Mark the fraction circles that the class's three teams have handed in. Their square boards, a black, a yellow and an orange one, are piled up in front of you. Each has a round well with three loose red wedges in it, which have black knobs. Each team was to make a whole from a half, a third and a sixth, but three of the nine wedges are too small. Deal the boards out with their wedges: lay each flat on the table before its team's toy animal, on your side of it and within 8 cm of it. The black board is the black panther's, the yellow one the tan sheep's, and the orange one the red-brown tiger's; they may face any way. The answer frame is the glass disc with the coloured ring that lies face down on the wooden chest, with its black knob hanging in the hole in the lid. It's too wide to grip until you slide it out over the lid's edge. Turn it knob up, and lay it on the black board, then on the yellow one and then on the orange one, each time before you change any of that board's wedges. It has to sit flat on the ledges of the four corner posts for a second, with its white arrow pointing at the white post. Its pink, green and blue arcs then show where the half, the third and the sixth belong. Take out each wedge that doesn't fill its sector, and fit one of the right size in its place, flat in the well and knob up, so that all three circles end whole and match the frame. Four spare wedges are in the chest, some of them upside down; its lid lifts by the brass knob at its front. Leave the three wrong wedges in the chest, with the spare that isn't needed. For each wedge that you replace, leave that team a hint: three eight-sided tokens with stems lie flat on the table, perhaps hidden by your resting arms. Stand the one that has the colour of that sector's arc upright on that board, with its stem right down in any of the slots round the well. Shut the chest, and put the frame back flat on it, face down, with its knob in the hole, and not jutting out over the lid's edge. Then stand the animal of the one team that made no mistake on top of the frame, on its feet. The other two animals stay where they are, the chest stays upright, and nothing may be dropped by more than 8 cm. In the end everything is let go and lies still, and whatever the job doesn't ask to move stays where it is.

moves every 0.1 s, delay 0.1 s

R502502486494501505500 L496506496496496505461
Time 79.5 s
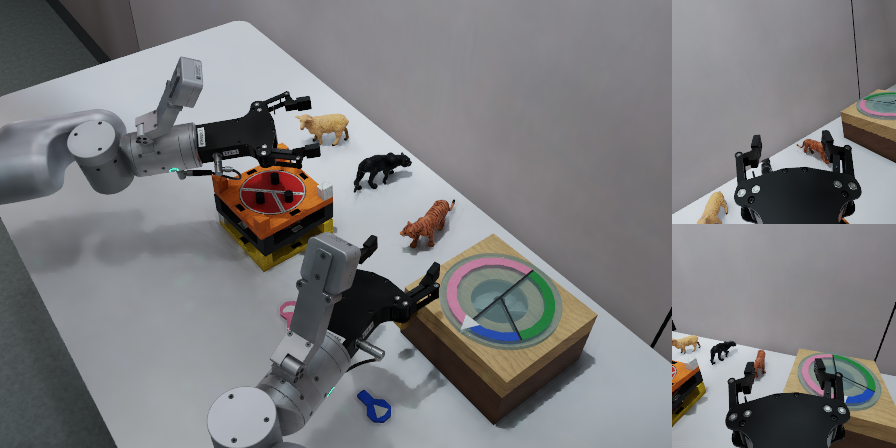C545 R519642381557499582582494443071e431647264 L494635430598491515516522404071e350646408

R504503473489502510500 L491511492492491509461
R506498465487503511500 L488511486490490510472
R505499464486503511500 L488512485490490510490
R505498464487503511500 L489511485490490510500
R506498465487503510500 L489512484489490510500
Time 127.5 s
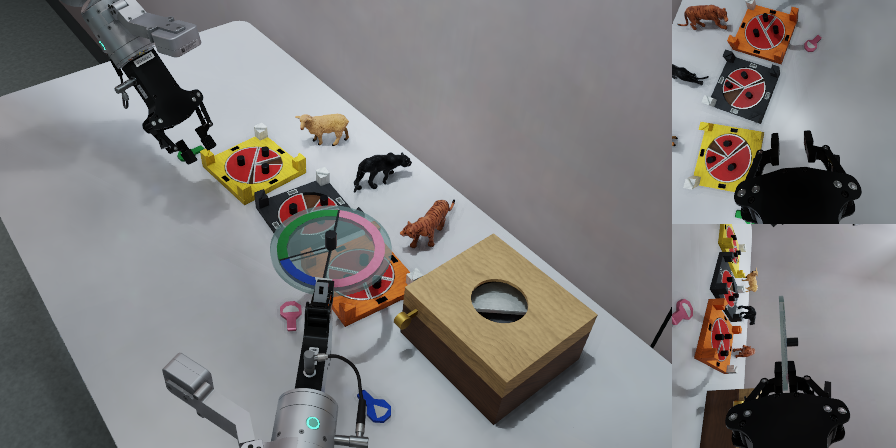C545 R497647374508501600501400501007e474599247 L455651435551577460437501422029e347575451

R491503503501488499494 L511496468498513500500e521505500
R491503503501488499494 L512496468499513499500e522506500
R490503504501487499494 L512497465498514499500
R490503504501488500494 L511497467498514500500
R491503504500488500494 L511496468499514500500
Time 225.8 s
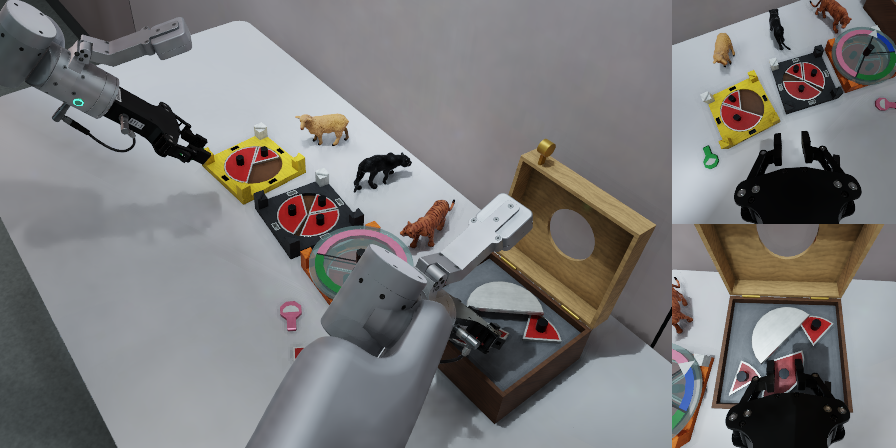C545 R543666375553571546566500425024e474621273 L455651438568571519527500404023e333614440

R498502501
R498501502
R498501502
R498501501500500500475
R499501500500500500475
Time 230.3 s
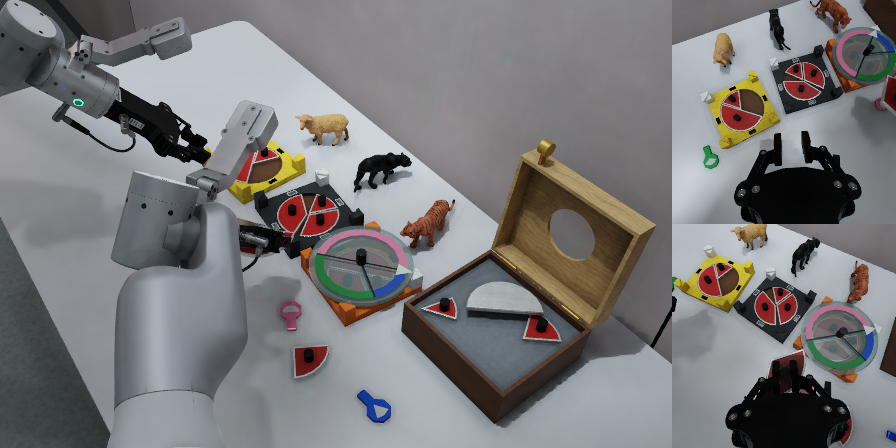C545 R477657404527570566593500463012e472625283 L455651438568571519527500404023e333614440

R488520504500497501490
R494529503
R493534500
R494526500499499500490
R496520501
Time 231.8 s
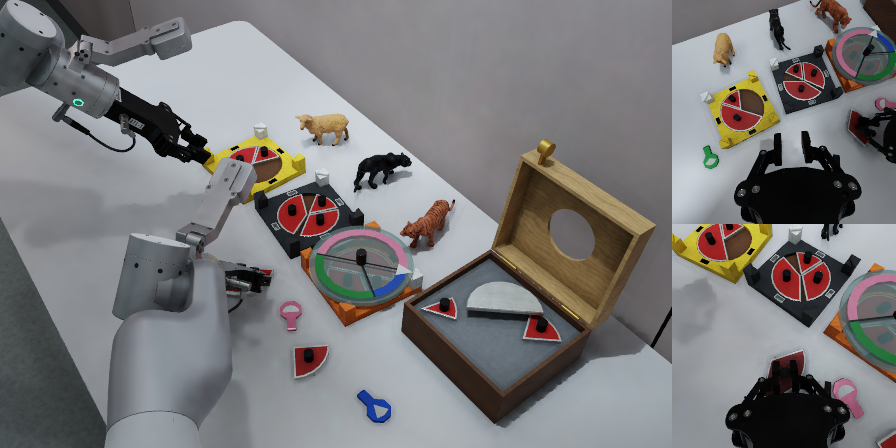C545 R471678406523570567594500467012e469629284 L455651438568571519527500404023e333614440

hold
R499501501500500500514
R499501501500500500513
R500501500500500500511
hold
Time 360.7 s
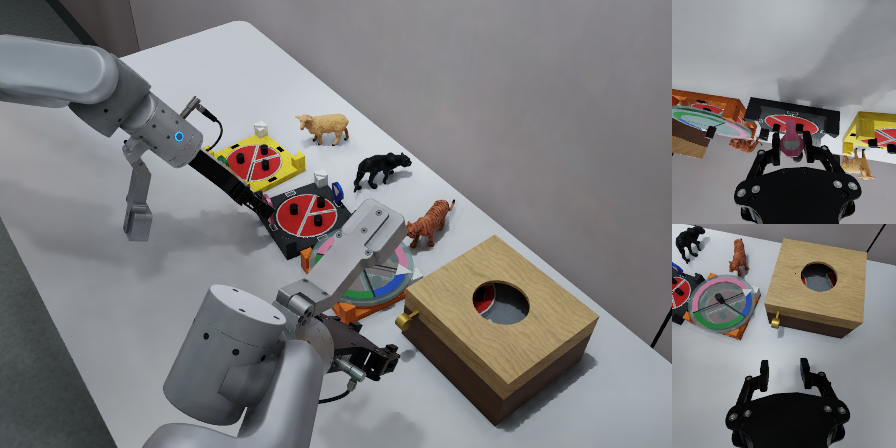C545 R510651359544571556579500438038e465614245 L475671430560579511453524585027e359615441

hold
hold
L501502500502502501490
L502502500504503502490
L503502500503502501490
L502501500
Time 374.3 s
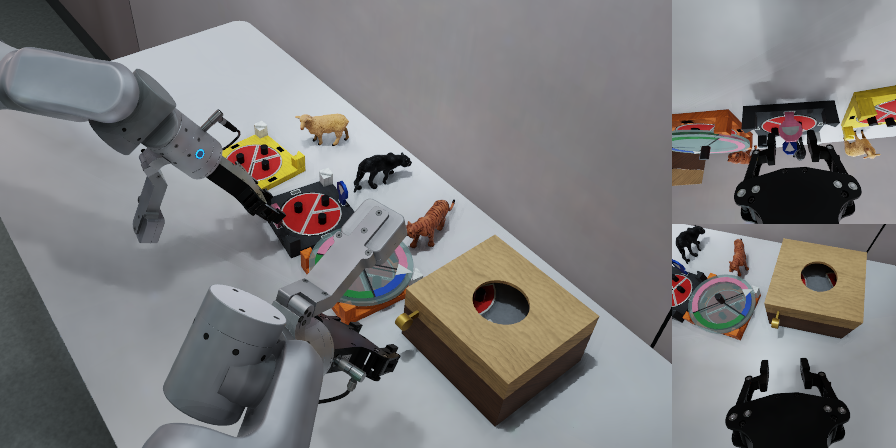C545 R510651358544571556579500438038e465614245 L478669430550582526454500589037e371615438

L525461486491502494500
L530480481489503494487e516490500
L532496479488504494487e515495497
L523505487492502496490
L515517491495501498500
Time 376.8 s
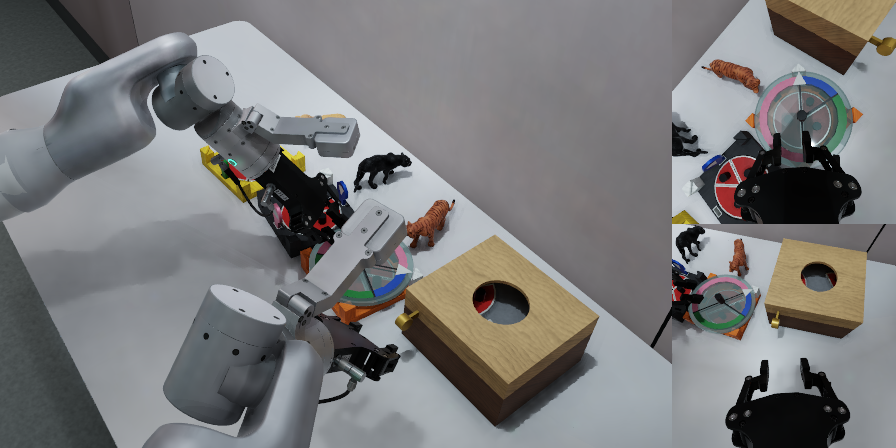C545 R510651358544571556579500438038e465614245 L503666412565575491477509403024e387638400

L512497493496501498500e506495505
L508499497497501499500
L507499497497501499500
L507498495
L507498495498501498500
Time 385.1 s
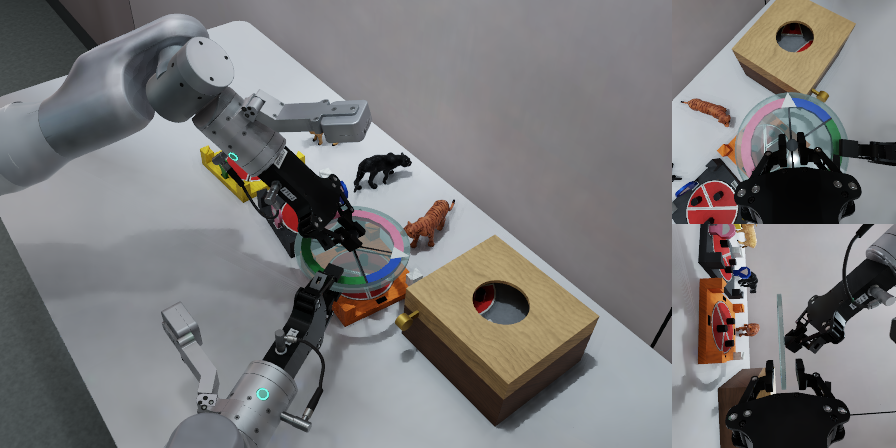C545 R500654383543500590500400500026e460624250 L507652396568571482474500403013e389633408

R499500501500500500473
R499500501500500500473
R499500501500500500484
R499499501500500500494
R499499501500500500494
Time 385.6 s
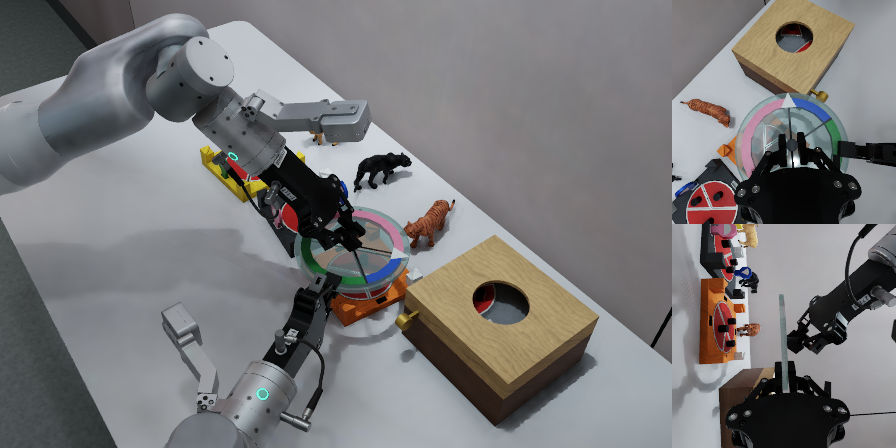C545 R500654383543501590500400500007e460624250 L507652396568571482474500403013e389633408

R499499500500499500494
hold
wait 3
L500500500500500500514
L500500500500500500514
L500500500500500500512
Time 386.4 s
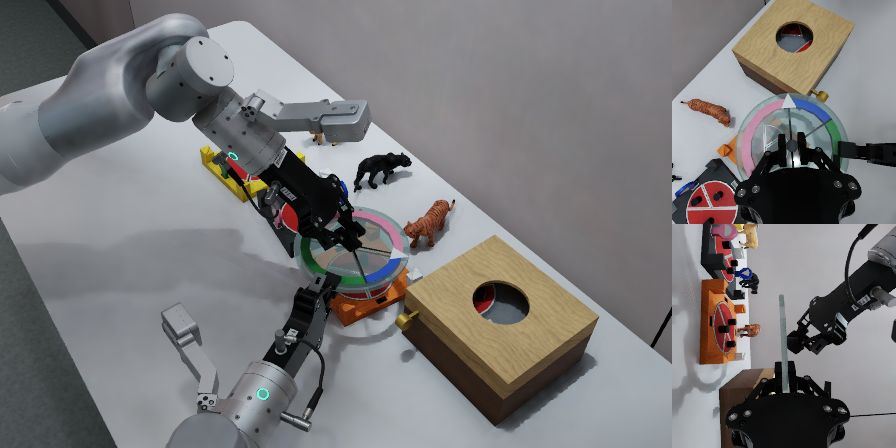C545 R499654383542501591501400500007e460624250 L507652396568571482474500403018e389633408

R502500499
R502500500
R502500500
R502500500
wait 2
L500485500
L499472501
L501476503
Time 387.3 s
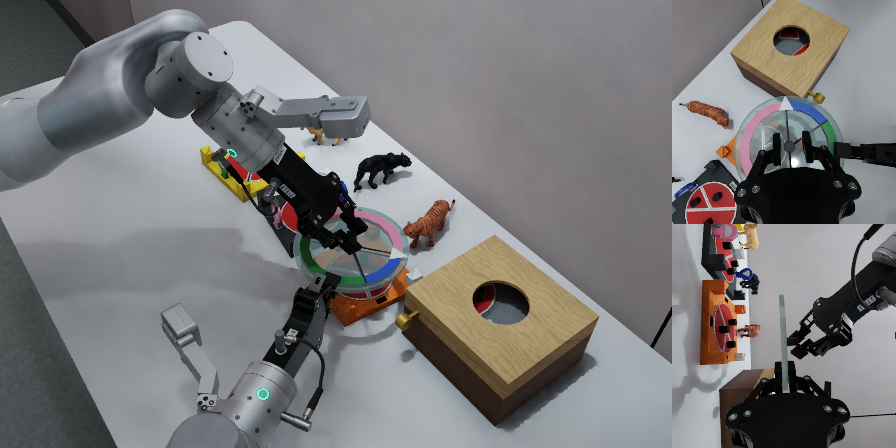C545 R500654383542501591501400501007e461624250 L508649395569570480473498404025e389632411

L498489506503499502500e500470538
L487496519503496502500e488483530
L478499528502494500500
L480502523501495500500
R509495495500504499494 L479505521500495501500e478500515
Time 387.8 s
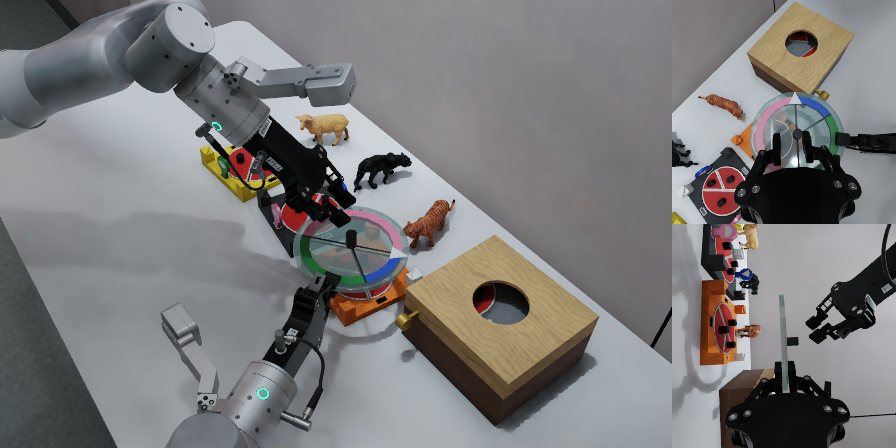C545 R500654383542501591501400501007e461624250 L503644400569570484479499402025e385624425

R518491491500508499494 L475503523501494501500
R521489489500509500494 L472504529501492500500
R513494492500506501494 L480503519500495500500
R517492491500507501494 L479505519500495501500e477498511
R523490488500510501494 L476503523500494500500e473497513
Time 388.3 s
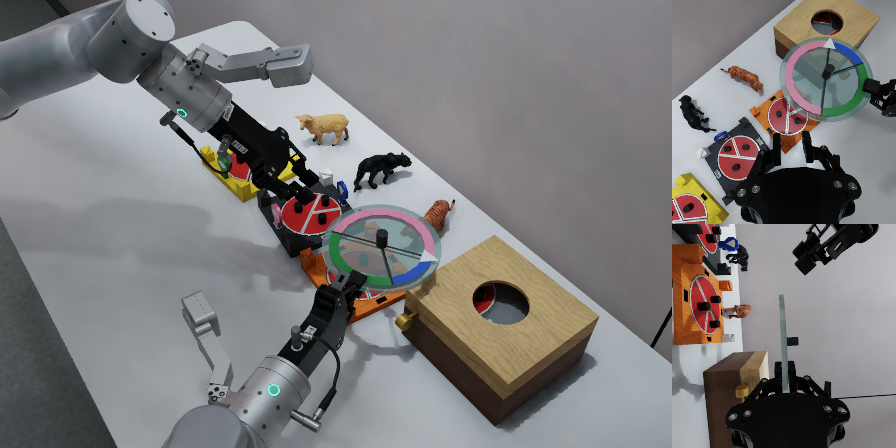C545 R508650379553500585500400500007e460624249 L492644411570570491488499401025e373625430

R528485486500512500494 L472504529501493500500
R518490490500508500494 L479504520501495501500
R519490490500508500494 L479504519500495501500
R524488488500511500494 L476503522499494500500e471490514
R528485487500512500494 L472504528500492500500e465484517
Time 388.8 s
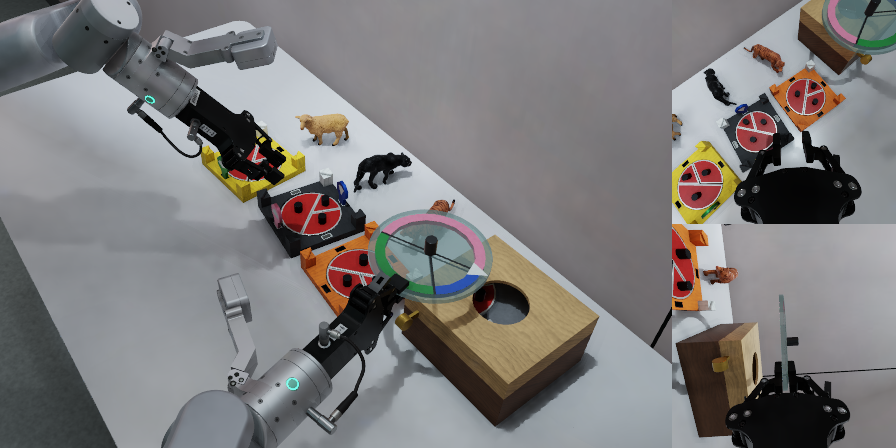C545 R520645373568500574500400500007e461624249 L482645421571570498498499400025e362625434

R518489493500508501494 L478504522502494501500
R515490493500506500494 L479503520501495501500
R516490493501507500494 L476503522500494501500e471484511
R520489491501508500494 L471504529500492501500e466478513
R514493494500506501494 L478503522501495501500
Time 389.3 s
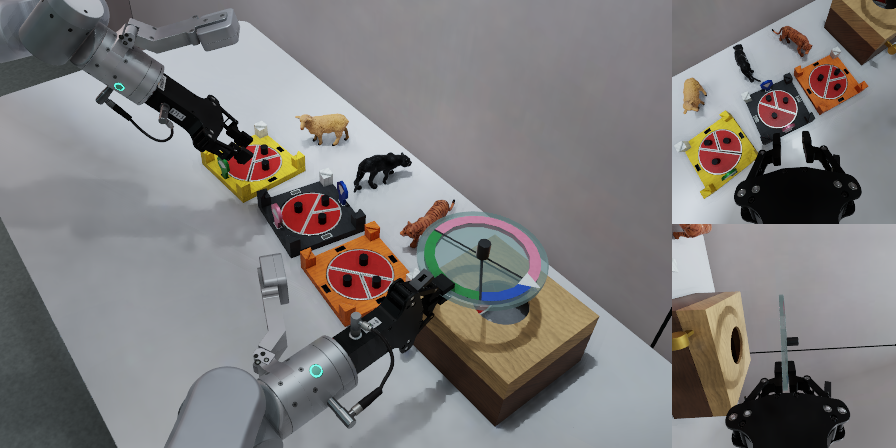C545 R530639368578500562500400500007e461625251 L470645432571570506509499400025e348619440

R506497497511503509494 L479503521501495501500
R500500500522500517494 L476503522500494500500
R499500499526500519494 L471503528501493500500e468477506
R500500498518500513494 L478504519500495501500e476478505
R499500499519500513494 L477504520501495502500
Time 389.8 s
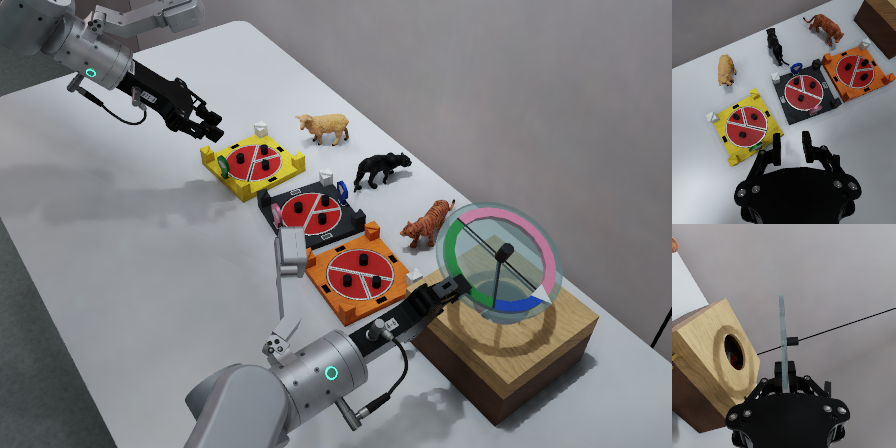C545 R533638367580500559520406473007e457630252 L459646444570570513519499402025e335610442

R499501500523500517494 L477502522500494501500
R500502499522500517494 L476503523500494501500
R500501498518500513494 L480504518500495501500
R500500499510500507494e488509504 L487503510
R499501500510500508494e487510505 L489502508500498500500
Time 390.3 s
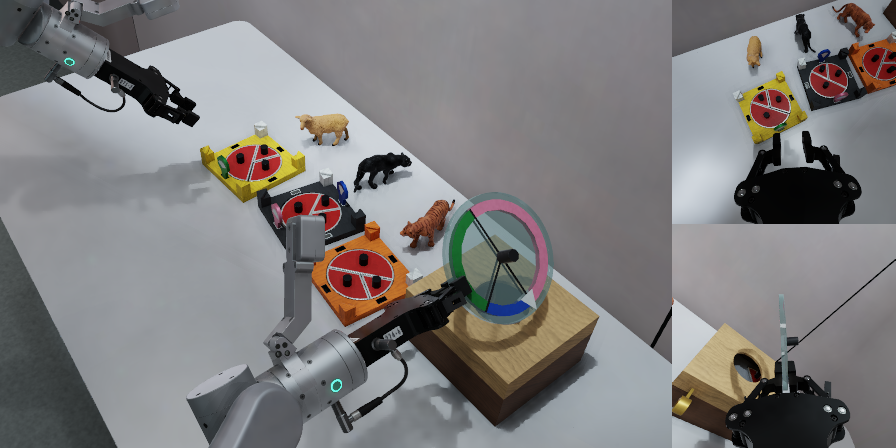C545 R533638367580500559541428444007e449636254 L450646453568571520528500404025e326602443

R499501500514500510494 L490502508500498500500
R499501500514500510494 L489503510500497501500
R500501499511500508494 L492502507
R499501500509500507494 L493501506
R499501500508499506494 L493501505500498500500
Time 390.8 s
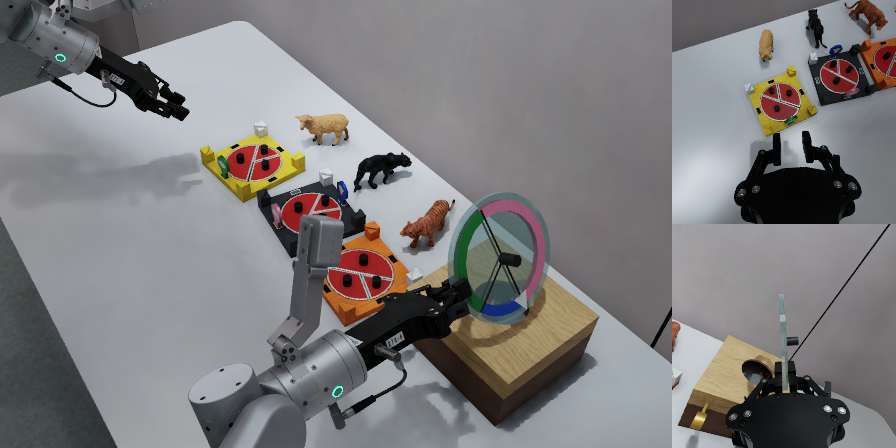C545 R533638367581500559550448431007e444640257 L446647457567571522531499405025e322598443

R498500501508499506494 L493502506
R499500500508500506494 L493502505
R498500501507499505494 L495502505500499501500
R498499501522499515494 L497501504
R498500501537499527494 L499501502
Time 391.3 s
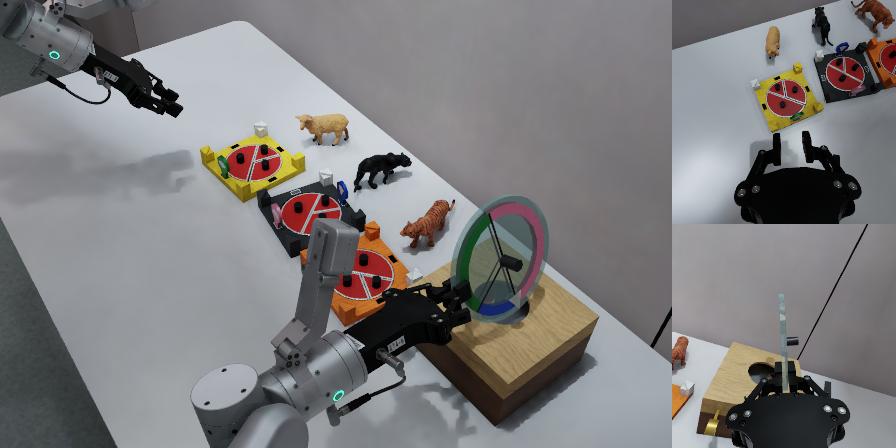C545 R533638367581500559556467424007e441642258 L443647459567571523533499406025e320596442

R499501500525500518494
R501500498507501504494
hold
hold
R498499501
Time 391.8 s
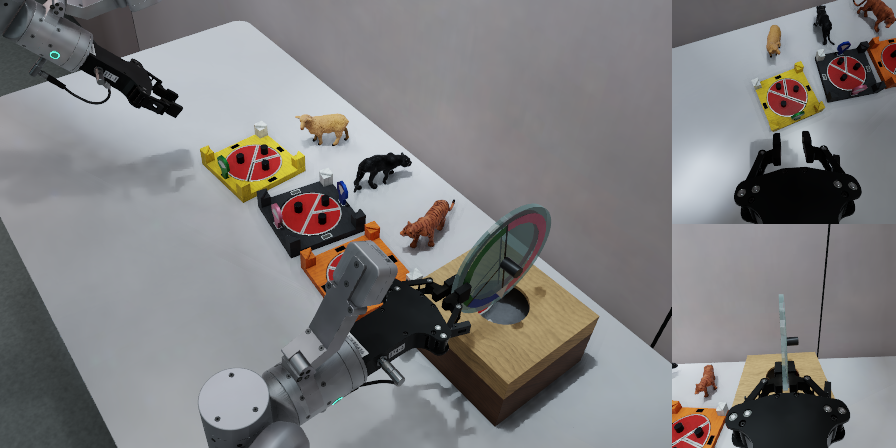C545 R533638367581500559559500419007e434646263 L443647459566571523533500406025e320596442

R498499501
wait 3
R499499501518499513494
R499499501536499527494
R501500497543501532494
R502499496543502531494
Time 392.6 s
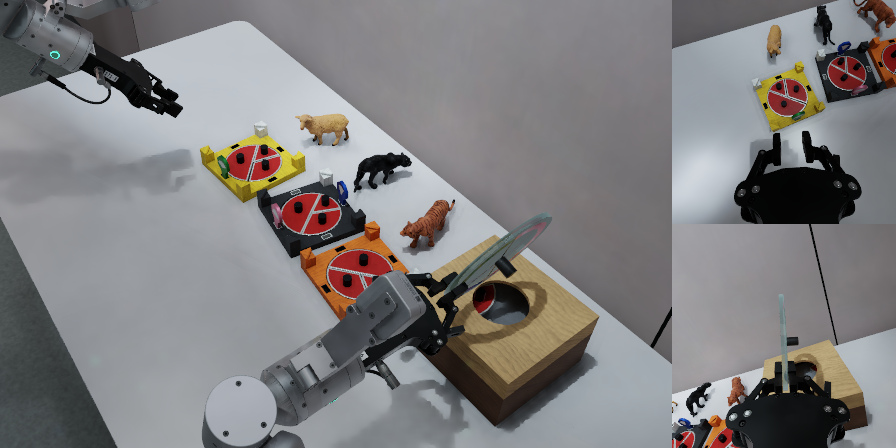C545 R532638368580501560555541427007e428649268 L443647459566571523533500406025e320596442

R502499497543501531494
R502499498543501531494
R502499498542501531494
R501499499543500531494e487501518
R501499498525500518494e498500503
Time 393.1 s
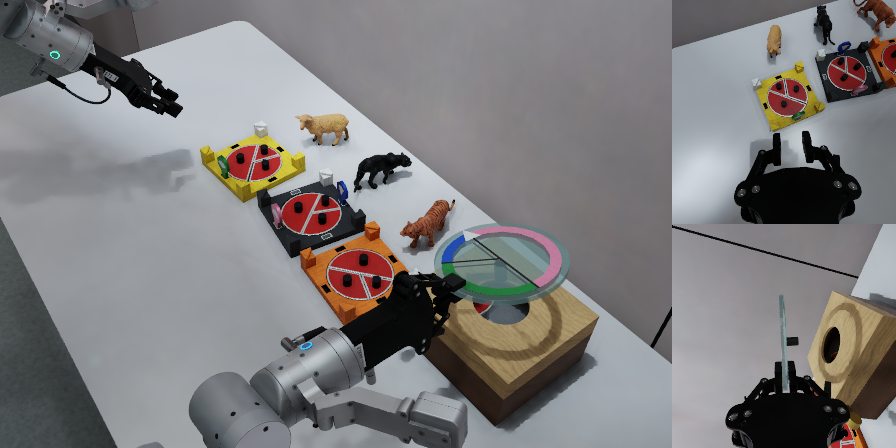C545 R532638368581500559510599487007e415652283 L443647459566571523533500406025e320596442

R501500498505500504494
R500514500
R500527500
R499530500e509499482
R499525500e513499479
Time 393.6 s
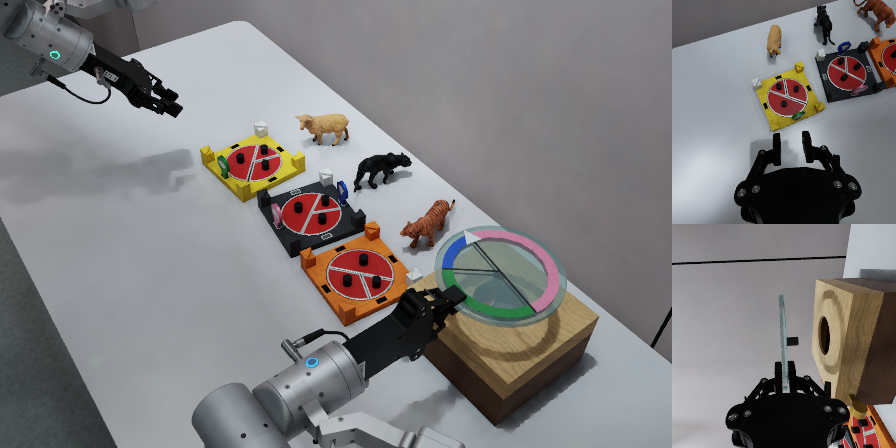C545 R533644367581500559500600501007e414652283 L443647459566571523533500406025e320596442

R498521503
R498521503
R499516500
R498512500e508498488
R498508500e510498486
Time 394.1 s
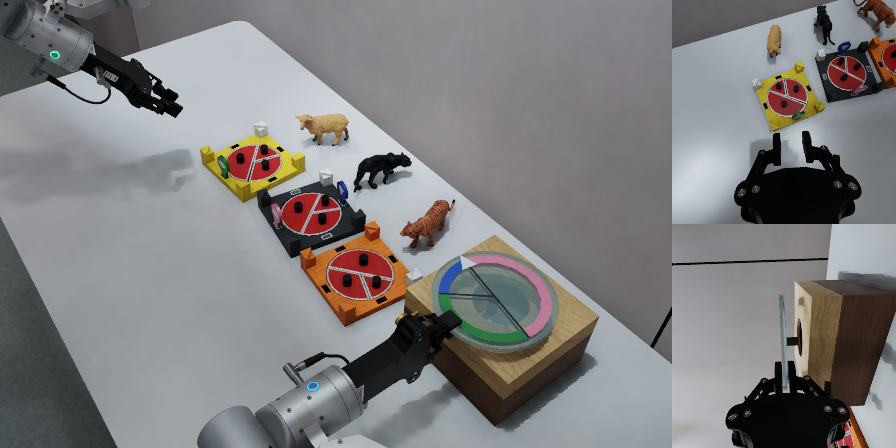C545 R533653367581500558500600500007e417652278 L443647459566571523533500406025e320596442

R498507502
R498506502
R500506501
R500506501e507499494
R500507502e508499494
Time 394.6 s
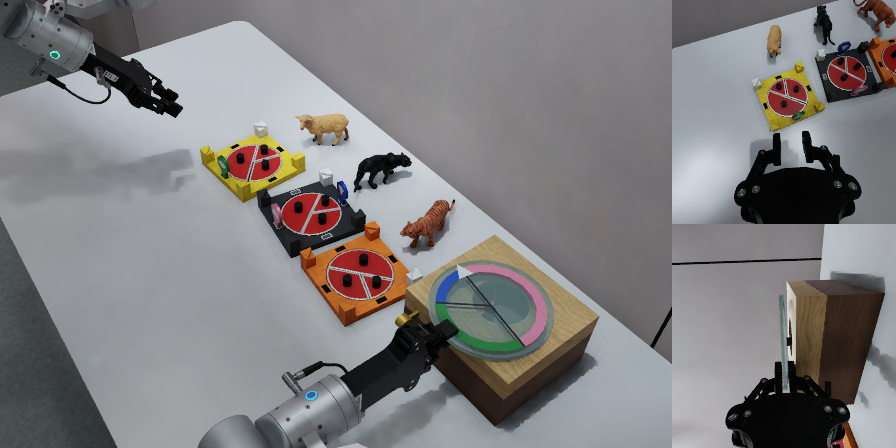C545 R532657367581500559500600500007e419651275 L443647459566571523533500406025e320596442

R500504502
R500502502
R501501502
R501501502
hold
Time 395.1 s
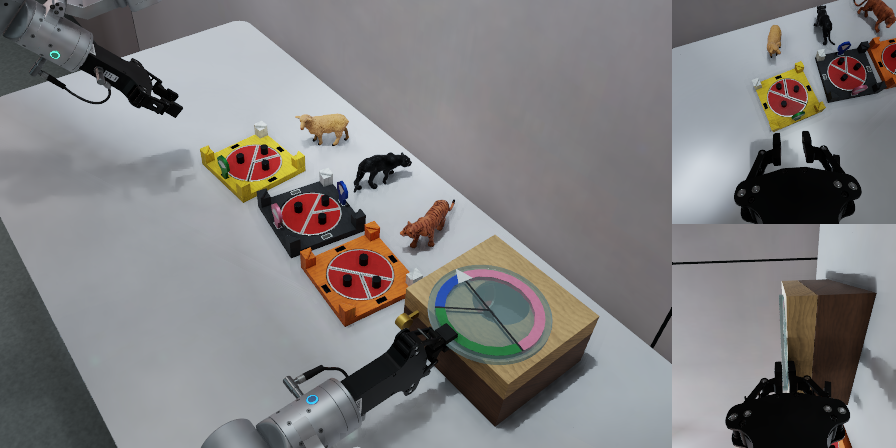C545 R533659367581500559500600500007e421651274 L443647459566571523534500406025e320596442

R500500501500499500514
R500500501500499500507
R500500501500499500505
hold
hold
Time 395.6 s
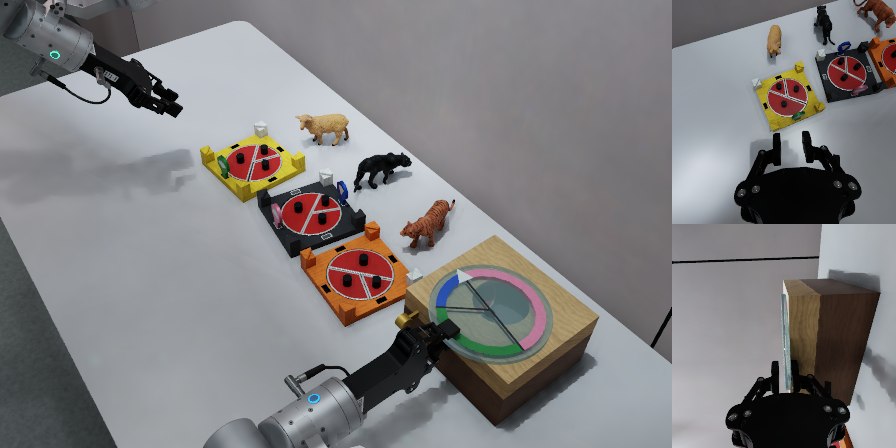C545 R533658367580500559500600500014e421651274 L443647459566571523534500406025e320596442

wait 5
R494501495
R488501491
R490500492
R493498493
R494497493
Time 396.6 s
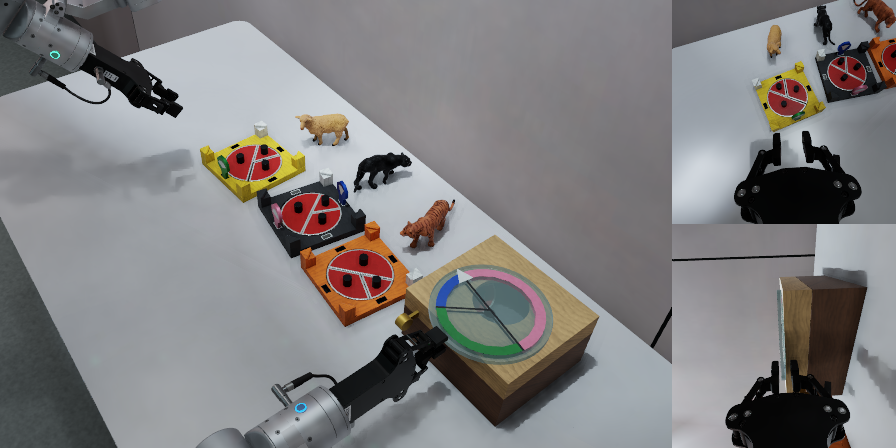C545 R529659365580501560500600500014e418651271 L443647459566571523534500406025e320596442

R493499492
R496498494
R499498497482501486500
R501498498463501472500e524493479
R500498501456500467500e530491476
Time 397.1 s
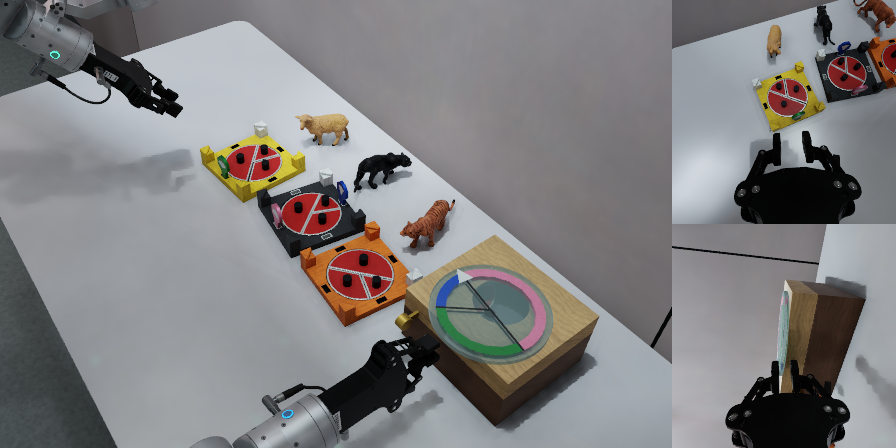C545 R527659363581501559513597481014e419649267 L443647459566571523534500406025e320596442

R499499502456499467500
R499499502456499468500
R499499502456499468500
R500497503467497481506
R501496503478497495506
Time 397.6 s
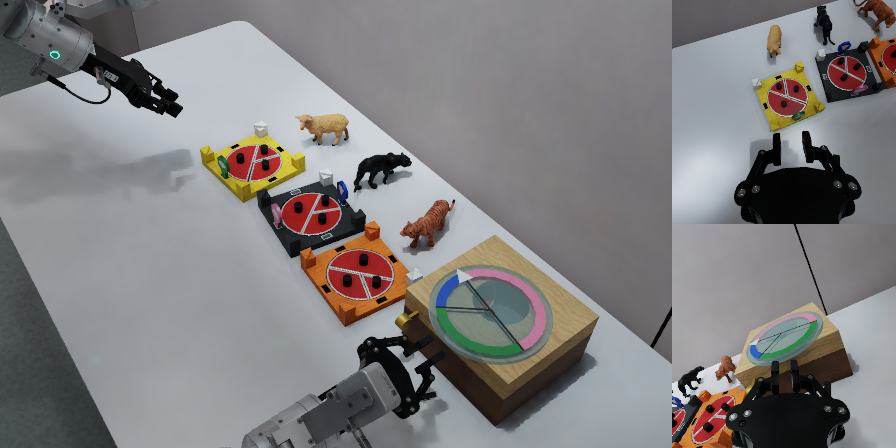C545 R527660363580502559555535424014e433644257 L443647459566571523534500406025e320596442

R502490503482498499500
R501489504481497499500
R501489504481497499500
R502489503482497498500e515495501
R501491503490498498500
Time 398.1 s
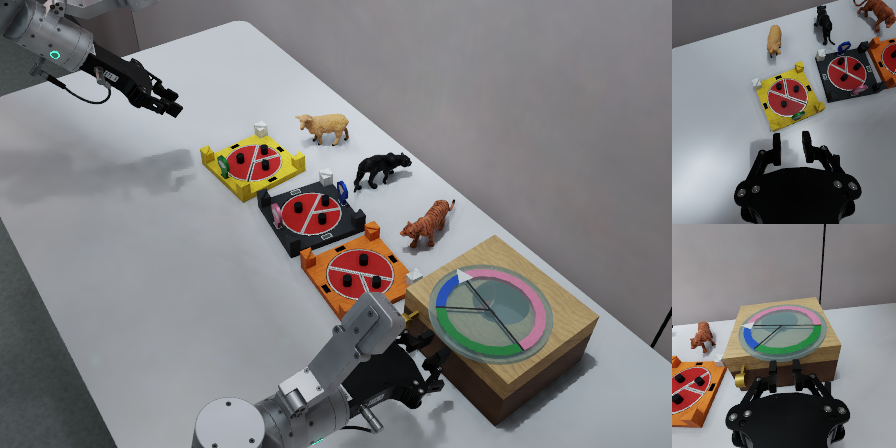C545 R528659363578524558559505419019e441640253 L443647459566571523534500406025e320596442

R501493501
R501496500
R501497501
R501497500
R501497500
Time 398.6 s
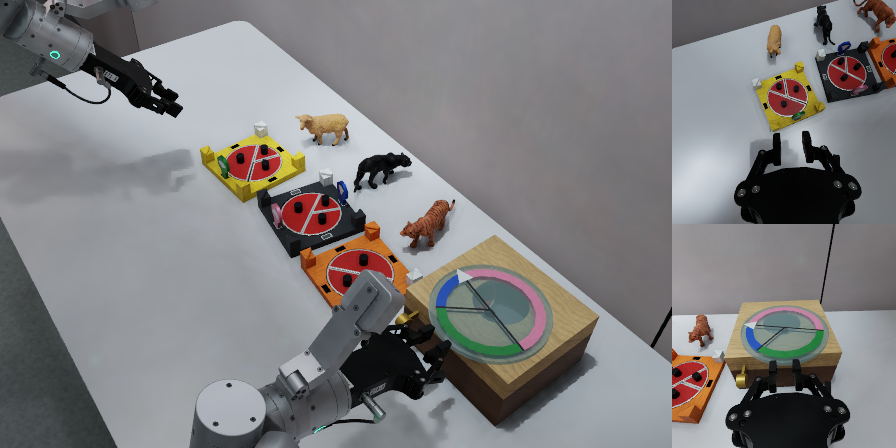C545 R528657364577526558560500420019e442639254 L443647459566571523534500406025e320596442

R500498500
hold
hold
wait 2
R505500504
R510500507
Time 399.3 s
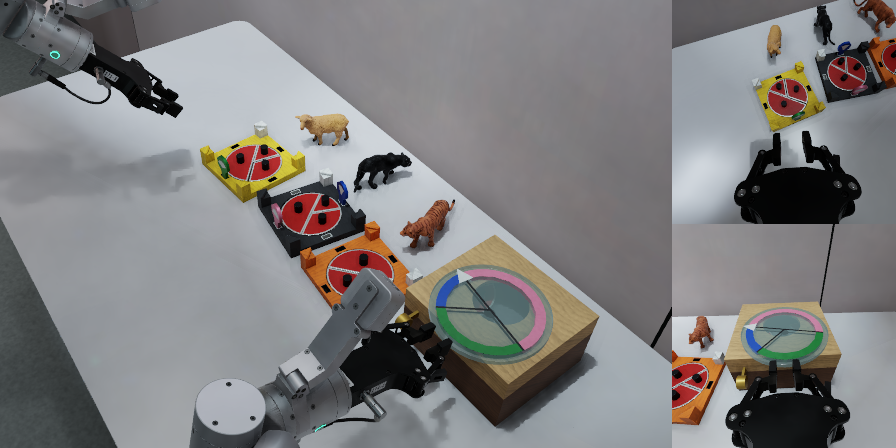C545 R529657364578526558560500420019e443639254 L443647459566571523534500406025e320596442

R509500508
R507501507
R506502507
R506502506
R505502506
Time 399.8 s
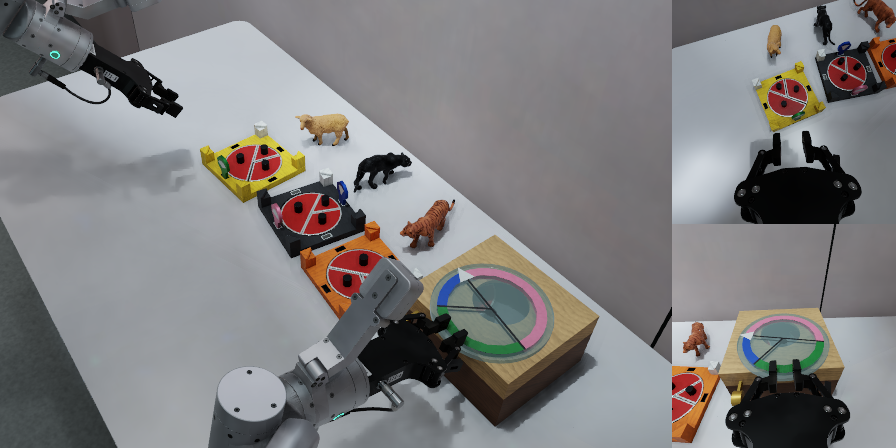C545 R533656367578525557559499419019e445640258 L443647459566571523534500406025e320596442

R504502505
R503502505
R503502505
R501502504
R500502502
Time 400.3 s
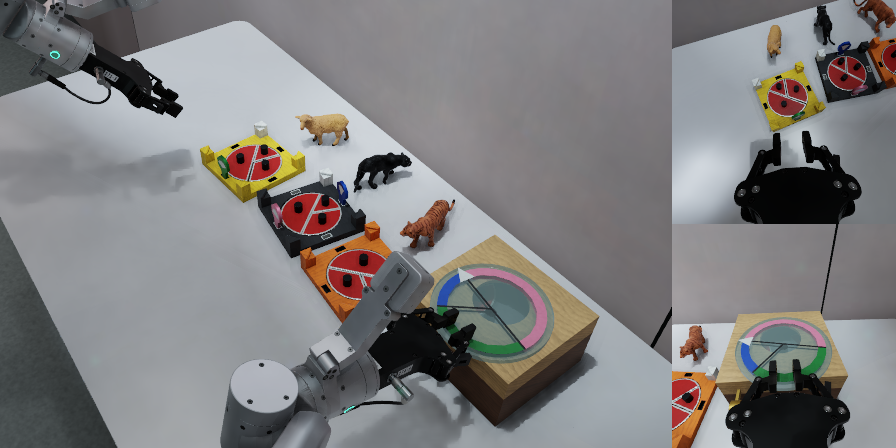C545 R535656368578525557559499419019e446640260 L443647459566571523534500406025e320596442

R499502502
R499502502
R499502502
R499502501
R499502501
R499502501
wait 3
R503501502
R506501504
R507501505
R507501504
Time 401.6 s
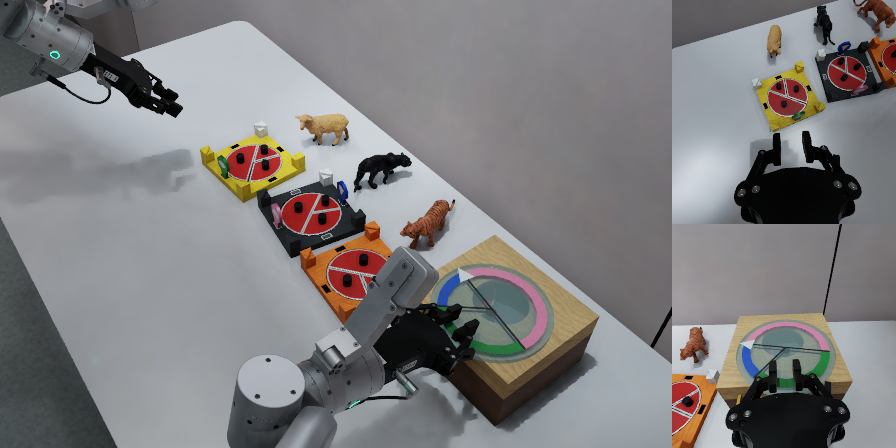C545 R537656370578525558560500420019e447640261 L443647459566571523534500406025e320596442

R505501503
R506501502
R506501503
R504501502
R502501500
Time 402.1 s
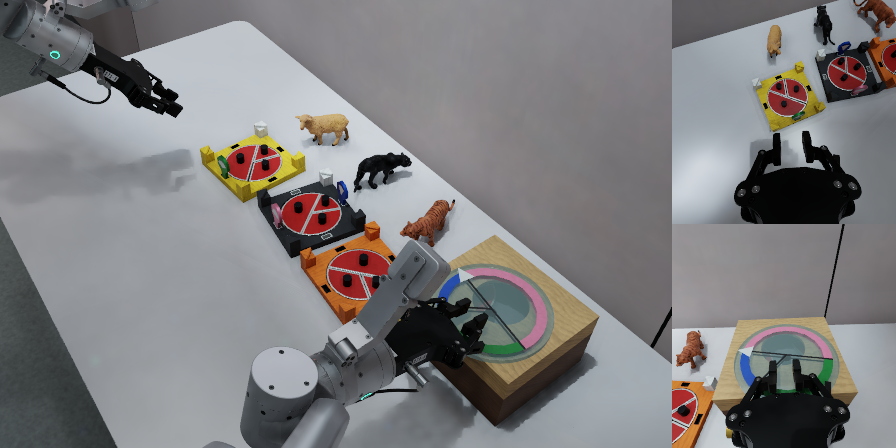C545 R539656372578525558560500420019e449641264 L443647459566571523534500406025e320596442

hold
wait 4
R504501502
R507501504
R507501505
R506501504
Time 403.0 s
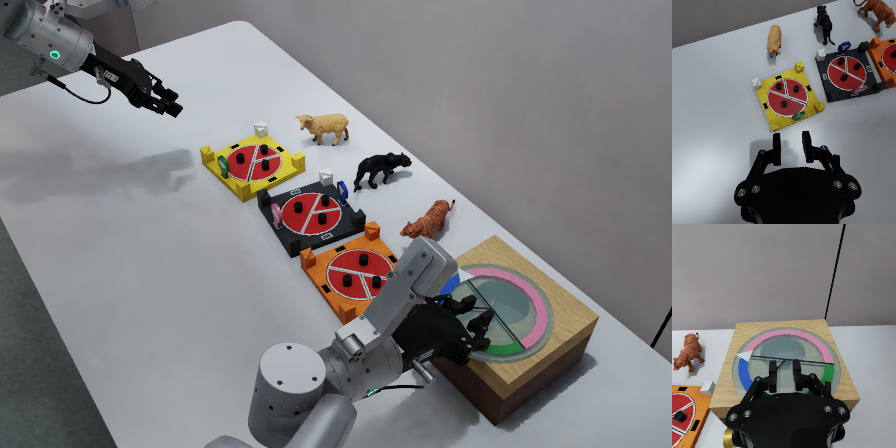C545 R541656373578525558560500420019e450640266 L443647459566571523534500406025e320596442

R504501503
R505501504
R505501504
R503501503
hold
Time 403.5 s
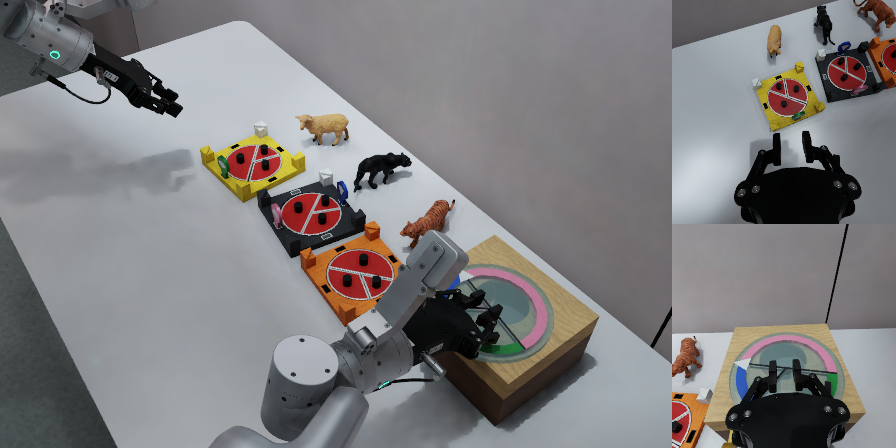C545 R544656375578525558560500420019e451640268 L443647459566571523534500406025e320596442

hold
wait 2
R503501502
R506501504
R507501505
R506501505
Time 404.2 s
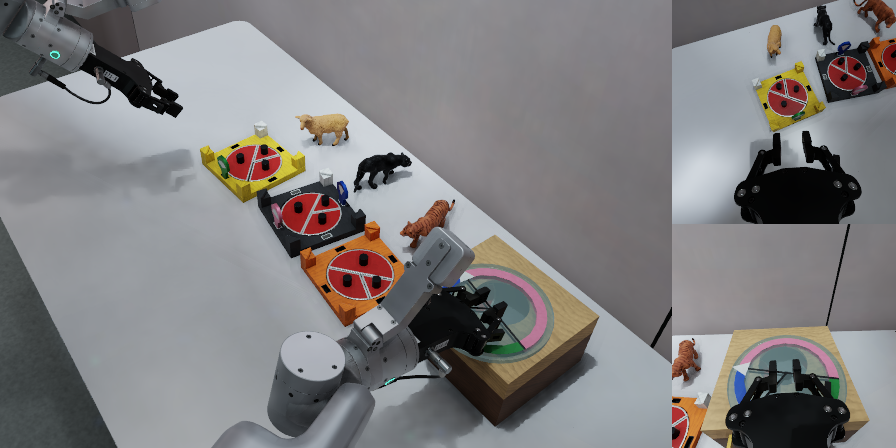C545 R545656376578525558560500420019e452640270 L443647459566571523534500406025e320596442

R504501504
R504501504
R505501504
R503501503
R501501501
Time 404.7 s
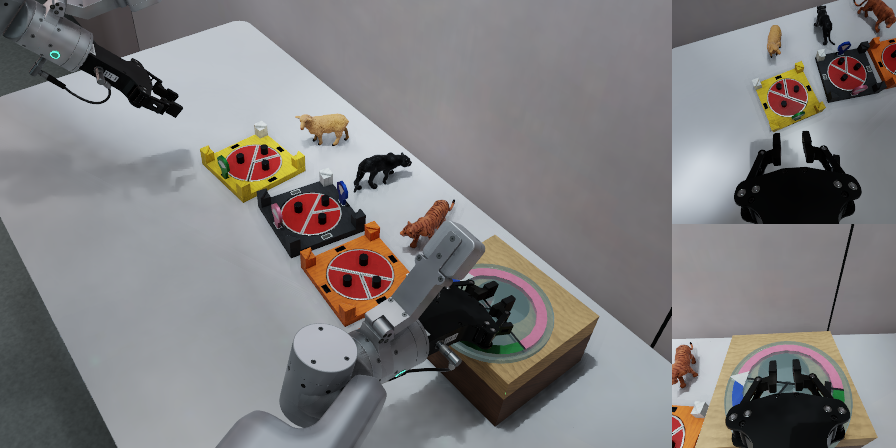C545 R548656378578525558560500420019e454640272 L443647459566571523534500406025e320596442

hold
hold
R494494495501500500500
R488486491501500499500
R480487483502501497500
R474490480504501495500
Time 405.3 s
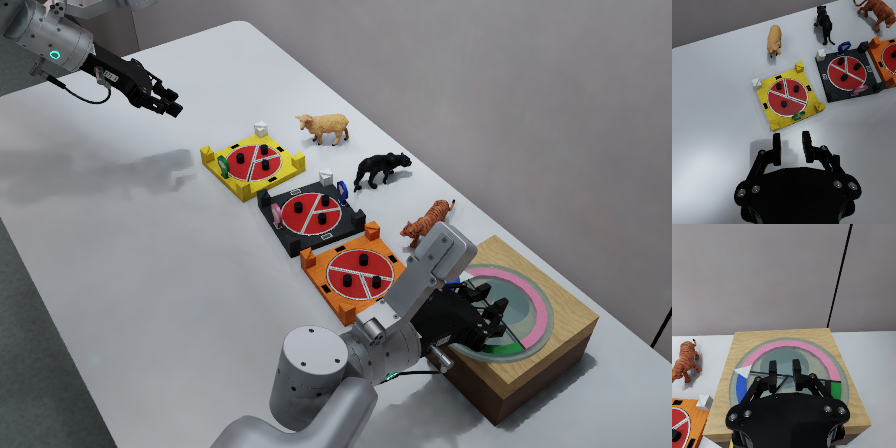C545 R544655376578525558560500420019e452640269 L443647459566571523534500406025e320596442

R480497485503500497500
R481497485502500497500
R481493483503500496500
R480496484503500497500
R485497487502500497500
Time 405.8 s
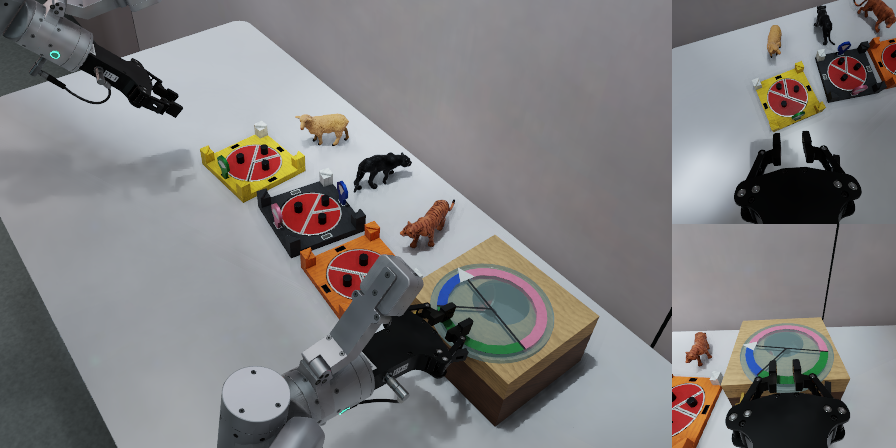C545 R533654368579519559560500420019e445640259 L443647459566571523534500406025e320596442

R488498489502500497500
R491498491502501497500
R492498493
R494497495
R497499497
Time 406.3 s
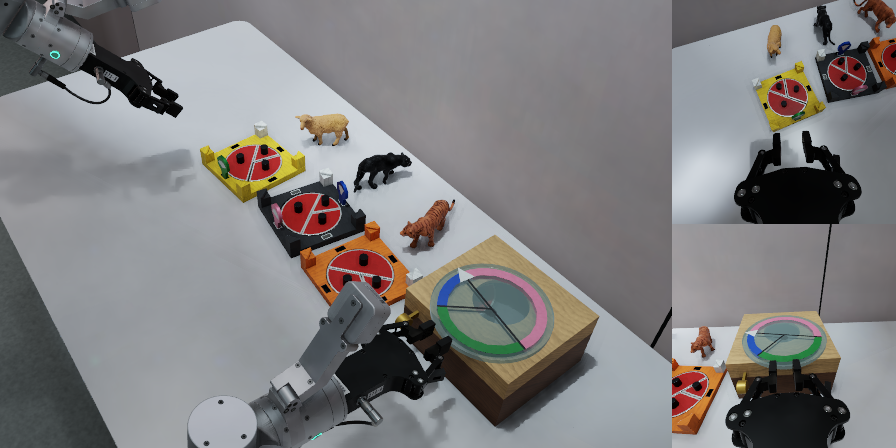C545 R528656364580516559559500419019e441640254 L443647459566571523534500406025e320596442

R500500499
R502502500
R502503501
hold
R501496502
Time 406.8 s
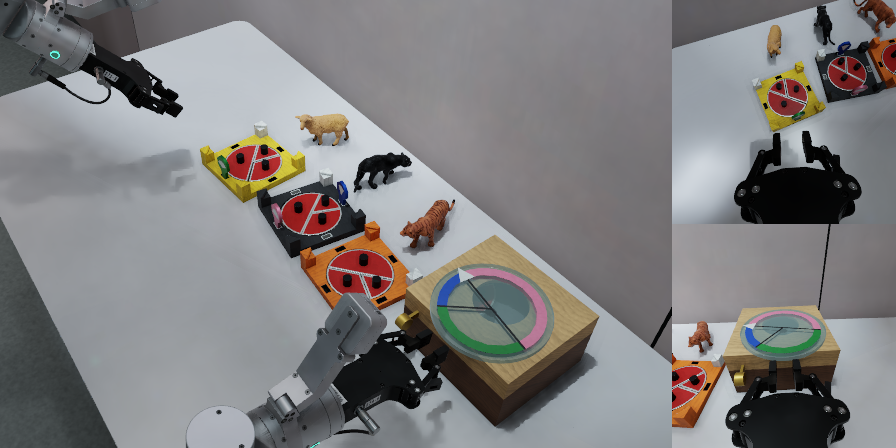C545 R528659363580516558559500419019e440640253 L443647459566571523534500406025e320596442

R501494501
R501494501
R501494501
R501494501
R500495501
R500496500
R500498500
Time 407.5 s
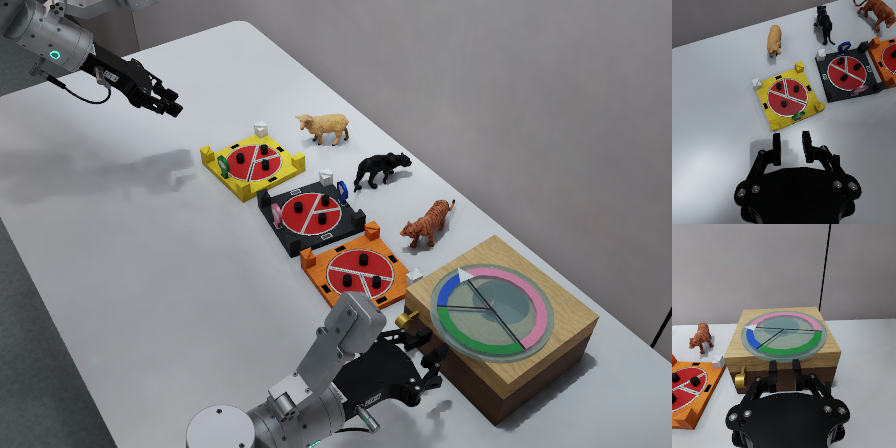C545 R528658364580515559559500419019e440640253 L443647459566571523534500406025e320596442

hold
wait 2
R503500502
R506500504
R508500506
R508501506
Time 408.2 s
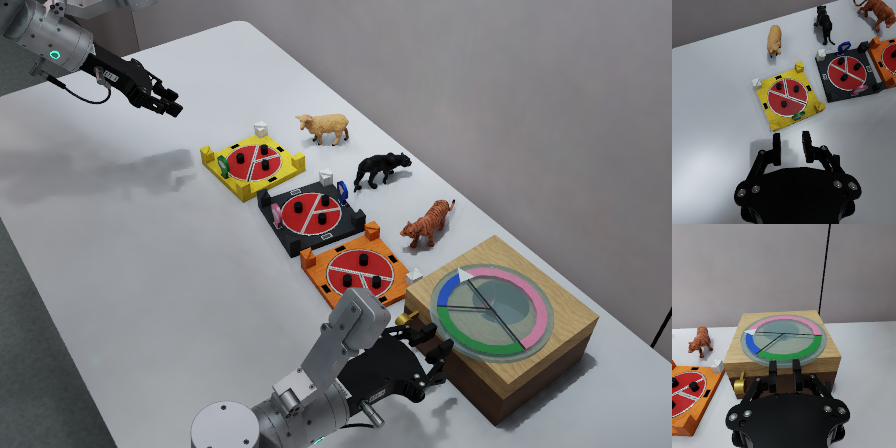C545 R529657364580514558559500419019e441640255 L443647459566571523534500406025e320596442

R507502507
R507503506
R504503505
R504502504
R504502505
